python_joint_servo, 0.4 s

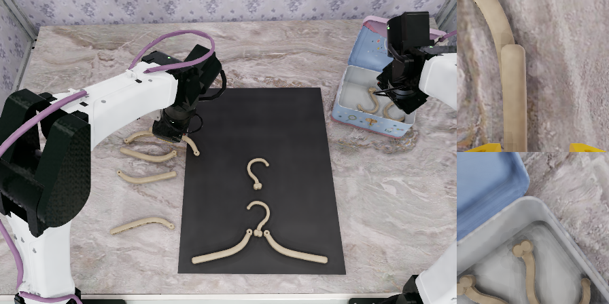R joints 1 109 77 -32 25 53, 445 -368 93, 40 -42 -81, -82 -56 -12, 21. L joints -30 121 92 -56 -23 -107, 393 146 51, 25 30 -92, 95 -25 17, 31. Camera 1 -1 704, 44 2 -90, 0 -100 -2
right.servo_j([0.016, 1.898, 1.340, -0.551, 0.432, 0.923])
right.gripper.move(0.021)
left.servo_j([-0.530, 2.118, 1.604, -0.974, -0.399, -1.865])
left.gripper.move(0.031)

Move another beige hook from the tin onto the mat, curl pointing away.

right.servo_j([0.007, 2.006, 1.498, -0.614, 0.435, 0.968])
left.gripper.move(0.032)
